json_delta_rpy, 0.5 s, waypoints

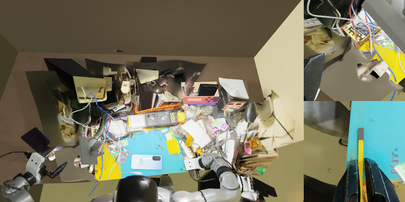R 156 -225 12, -16 49 -86, 98 20 -7, 5. L 161 346 257, 70 -41 -59, -49 -87 3, 82. Camera 63 -18 1055, 41 -1 -91, 2 -100 2

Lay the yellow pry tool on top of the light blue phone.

{"right": {"position": {"x": -2.2, "y": 11.7, "z": 38.5}, "rotation": {"roll": -0.7, "pitch": 0.8, "yaw": -0.3}, "grip": 0.00}, "left": {"position": {"x": 0.0, "y": -0.1, "z": 0.0}}}
